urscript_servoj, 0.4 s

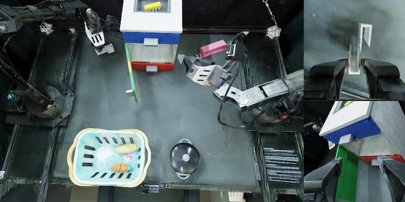R joints 19 -14 36 -80 70 149, 84 -95 279, 79 54 -27, 28 -73 -62, 55. L joints 55 8 25 -1 57 28, 279 280 55, -3 1 -100, -89 -45 2, 19. Camera -244 3 777, 34 2 -94, 3 -100 -1
servoj([0.3253, -0.2525, 0.6232, -1.4031, 1.2290, 2.6003]) # right
rq_move(33) # right
servoj([0.9650, 0.1331, 0.4371, -0.0118, 1.0026, 0.4923]) # left
rq_move(179) # left

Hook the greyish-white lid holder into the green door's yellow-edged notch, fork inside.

servoj([0.2541, -0.1601, 0.5309, -1.5896, 1.0846, 2.5059]) # right
rq_move(64) # right
servoj([0.9626, -0.0098, 0.4290, -0.1707, 1.1046, 0.6943]) # left
rq_move(254) # left
